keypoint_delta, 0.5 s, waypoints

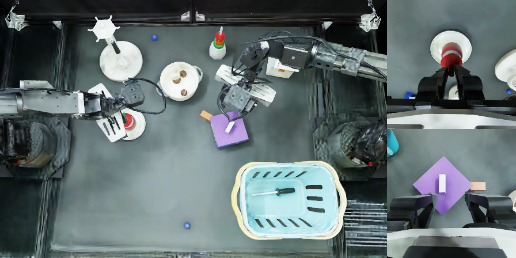R 110 730 210, -25 87 -43, -87 0 49, 38. L -199 758 192, 23 97 12, -45 0 89, 9. Camera 850, 0 98 21, 100 0 0

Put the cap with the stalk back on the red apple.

R500500500500500500500500500 L499502500502500492495500507
